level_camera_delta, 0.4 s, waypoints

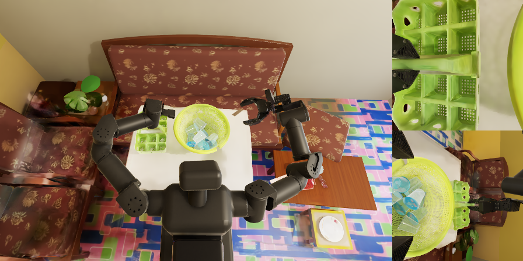R 234 983 606, -89 45 -5, -5 1 100, 108. L -284 1147 620, -26 97 1, 3 2 -100, 17. Camera 1333, 0 89 46, 100 0 0

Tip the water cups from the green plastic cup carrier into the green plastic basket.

R502500500500500499500 L497530495498498500483
